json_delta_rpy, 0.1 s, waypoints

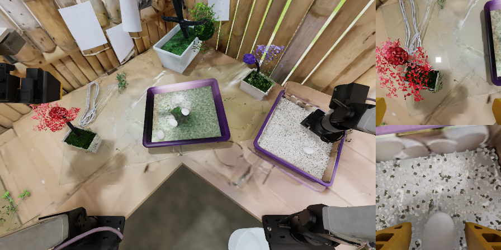R 318 -469 41, 32 -37 -87, -76 -65 0, 48. L 272 348 307, 46 -2 -89, -3 -100 1, 94. Camera 48 15 560, 49 0 -87, 0 -100 0

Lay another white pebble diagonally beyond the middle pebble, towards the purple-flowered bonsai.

{"right": {"position": {"x": -2.0, "y": 0.8, "z": -2.8}, "rotation": {"roll": 0.2, "pitch": 0.6, "yaw": 0.0}}, "left": {"position": {"x": 0.1, "y": 0.1, "z": 0.2}}}
